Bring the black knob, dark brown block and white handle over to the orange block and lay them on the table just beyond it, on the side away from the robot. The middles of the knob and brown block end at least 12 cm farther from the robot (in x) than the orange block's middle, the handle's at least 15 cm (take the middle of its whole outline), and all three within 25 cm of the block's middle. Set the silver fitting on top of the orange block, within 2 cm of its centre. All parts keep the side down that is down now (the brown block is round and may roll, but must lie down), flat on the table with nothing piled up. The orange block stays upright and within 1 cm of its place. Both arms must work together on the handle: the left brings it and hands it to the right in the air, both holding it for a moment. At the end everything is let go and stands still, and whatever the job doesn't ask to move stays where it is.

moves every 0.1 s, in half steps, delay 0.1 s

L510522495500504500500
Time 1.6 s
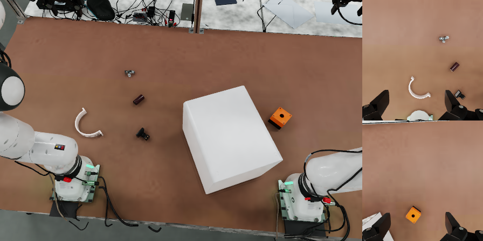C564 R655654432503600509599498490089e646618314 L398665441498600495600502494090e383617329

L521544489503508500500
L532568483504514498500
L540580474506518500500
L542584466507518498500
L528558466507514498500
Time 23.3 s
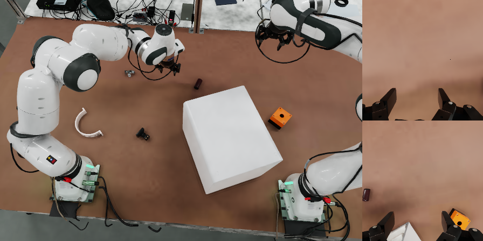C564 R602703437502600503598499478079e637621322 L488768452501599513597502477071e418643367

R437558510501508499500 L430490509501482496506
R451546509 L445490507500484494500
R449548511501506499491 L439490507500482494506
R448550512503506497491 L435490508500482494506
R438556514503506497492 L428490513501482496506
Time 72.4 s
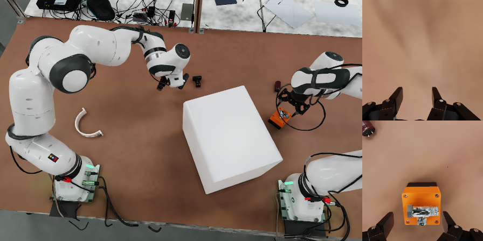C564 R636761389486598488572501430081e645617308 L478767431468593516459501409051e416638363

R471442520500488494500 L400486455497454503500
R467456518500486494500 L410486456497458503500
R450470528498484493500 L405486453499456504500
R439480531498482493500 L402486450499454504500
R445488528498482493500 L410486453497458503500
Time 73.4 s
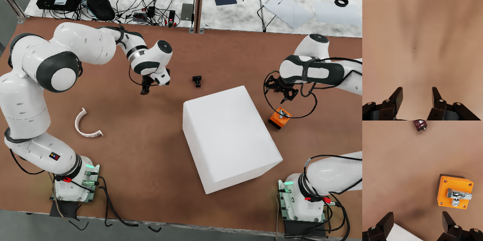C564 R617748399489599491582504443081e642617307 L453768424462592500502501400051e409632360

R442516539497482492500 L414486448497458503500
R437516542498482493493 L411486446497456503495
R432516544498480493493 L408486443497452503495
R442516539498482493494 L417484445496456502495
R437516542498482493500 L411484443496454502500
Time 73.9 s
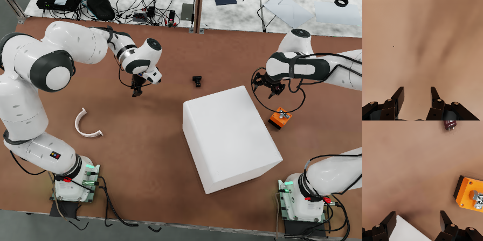C564 R604748406491599491588503452074e639619315 L441768420461592491525501403046e405630358

R431518545500480492500 L410484441496452502500
R441518541498484493500 L420484442497456503500
R435518544498482493493 L417484440497454503500
R434518545500480492493 L417484437496452502500
R444518541500482492493 L425484439496456502500
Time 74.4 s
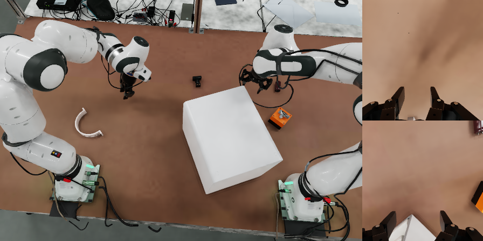C564 R591748412493599492592504461070e635621323 L428769416462591482546501411046e401628356

R437518542500482492500 L421484438496454502500
R431520545500482492500 L418484435496452502500
R441520541500484492500 L428484436497456500500
R434522545500482492493 L425484437497454500500
R431524548500482492493 L424484435497450500500
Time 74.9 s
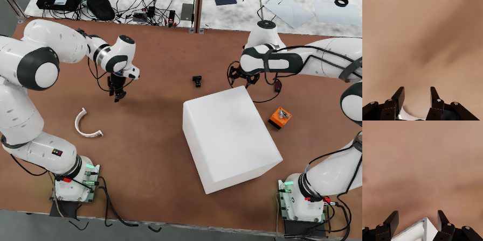C564 R577749419494600494596504471066e630625330 L416769411466590472564501424046e396626354

R441522543500484492493 L434486439497456500500
R435526547500482492500 L431486436497454500500
R431528548500480492500 L429488435497452500500
R441528543500482492500 L438488437499456499500
R435534547501482493500 L435488438499454499500
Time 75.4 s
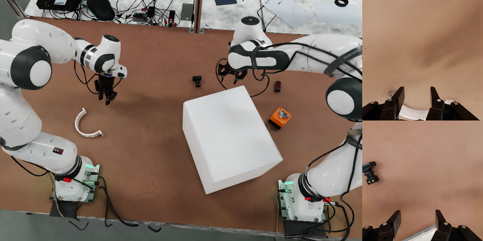C564 R564750425496600495598503480060e625631338 L404769406472589464580501440046e392624352

R433538549501480493500 L434488436499450499500
R442536545501482493500 L444488440499454499500
R437540548502480491500 L439488439497452497500
R433546549502476491500 L438488437498450496500
R442544545502478491500 L448488441500456497500
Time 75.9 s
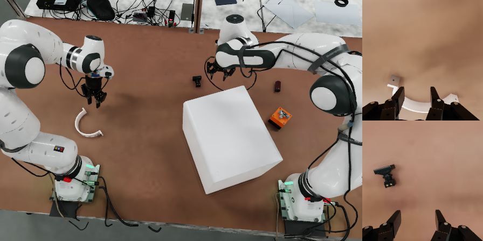C564 R552752432496600496599503489060e619638346 L391769401480588457591501460046e388623350

R438552546501478493500 L445488439500454497500
R437558548501476493500 L447490440500450497500
R445554545501478493500 L455490442500454497500
R449556543502480491500 L457490444498454496500
R456556539504480493500 L462490446498456496500
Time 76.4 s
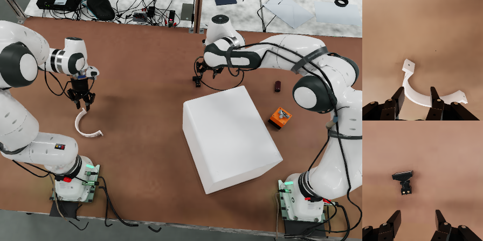C564 R540758438497600498600503499060e612648353 L379769396489587452598502481046e383622348

R463552534504482493500 L467490448500460497500
R470548530502484491500 L474490452501464496500
R478542524502486491500 L483490454501468496500
R485536519502486491500 L493490458501470496500
R491534516501488493500 L498490460501472496500
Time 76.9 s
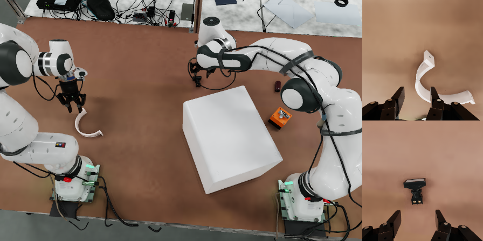C564 R533763442497600499600503505060e608656357 L370770392497586450600502497046e380621347

R495532514501488493500 L500490462501474496500
R496530513502490491500 L501490463501476496500
R496530510502490491500 L498488463501476496500
R496530507502490491500 L503488464501478496500
R499528507501490490500 L509488467503480494500
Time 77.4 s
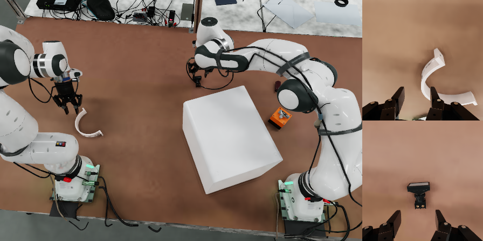C564 R531765444496600499600504507060e606659358 L366770390500586449600502505046e379621347

R502526507501490490500 L513488468503484494500
R505524507501492493500 L517488470503486494500
R505524507501492493500 L519488471503486494500
R506524505501492493500 L519488471503486494500
R506524505501492493500 L519488471503486494500
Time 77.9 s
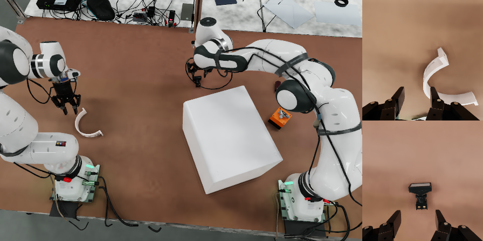C564 R530765444497600499600503508060e606661358 L366770390502586449600502507046e378621346

R504522504501494493500 L513488474503488497500
R501516501501496496500 L508490483503492497500
R500508503 L505492494
hold
R503496503 L500502506
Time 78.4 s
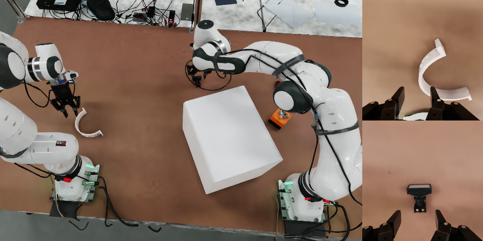C564 R530769445499600499599501511060e605663359 L368768386507587451599499513046e378620341

R504494501 L499506504
R504496498 L499506504
R503498497 L499506504
R503498497 L499506504
R501498496 L499506504
R501498496 L500506503
R501498496 L500506503
R501498496 L500506503
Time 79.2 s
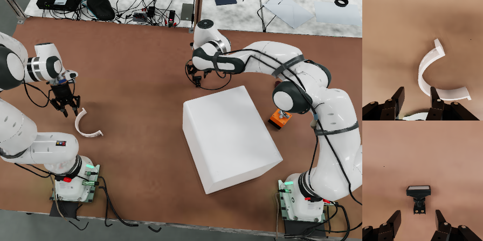C564 R530768445500600500599500511060e604663359 L368768386507587451599499513046e378619341

R503498497 L499504504
R503498497 L499502504
R503498497 L499500504
R503498497
R503498497
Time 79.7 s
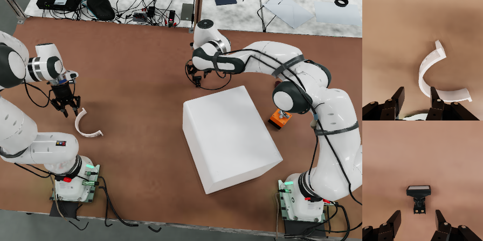C564 R531768445500600500599500511060e604663359 L368769386507587451599500513046e378620342

R503500497
R501500496
R501502496
hold
hold
hold
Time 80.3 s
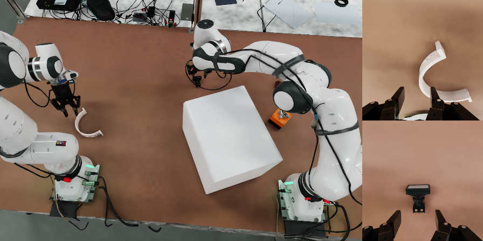C564 R531768445500600499599500511060e604663359 L367769387507587451599500513046e378620342

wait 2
R499518504500500500500 L505514491
R499538507500498500500 L508530486
R498554509 L509546478
R493568513501496501500 L509558473
R491570513 L507558471
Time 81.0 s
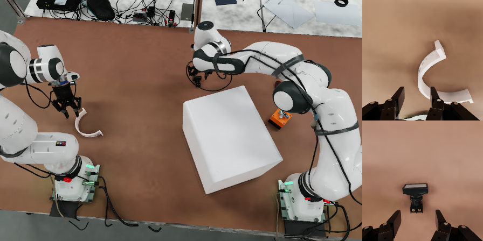C564 R532771444501600499599499511060e604664359 L368771385506586450599500513046e378620344

R489566515 L506554473
R489556515 L506544479
R489546515 L506536481
R488534516 L507528487
R488528516 L505522488
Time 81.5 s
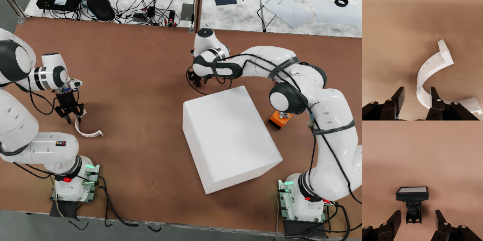C564 R532781444500600498599500512060e603668361 L369779381506586449599500513046e378622349

R488520516 L505516491
R488516516 L505512494
R488514516 L504510496
R488514516 L506510497
R488514516 L504508496
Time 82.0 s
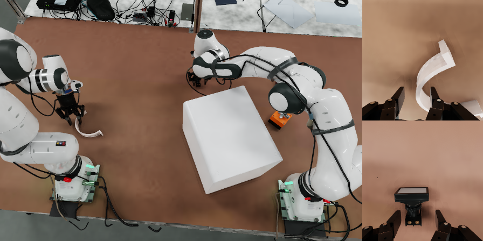C564 R532782444500600498599500512060e603669361 L369781380506586450599500513046e378623350

R488512516 L503506497
R492510514
R493504513
R496502507
R499498504
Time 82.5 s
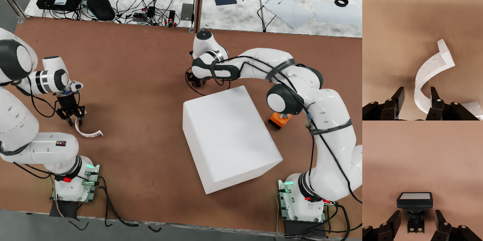C564 R531784446500600500599500513060e602671362 L369782380507587451599500513046e378623350

R501496499499500499460 L500500500499502501460
R503496497499500499460 L500500500499502501460
R504498496499500499460 L499500501499500501460
R504498493499500499460 L497498500499500501470
R504498493499500499472 L497498500499500501485
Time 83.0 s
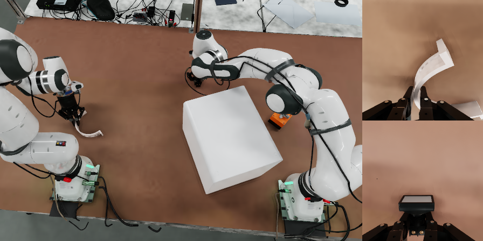C564 R530784447499600500599501513028e602672362 L370782380507587450599499513012e378623350

R505498494499500499472 L497498500499500501491
R505498494499500499472 L497498500499500501491
R505498494 L497498500499500501491
R504498496
R504498496
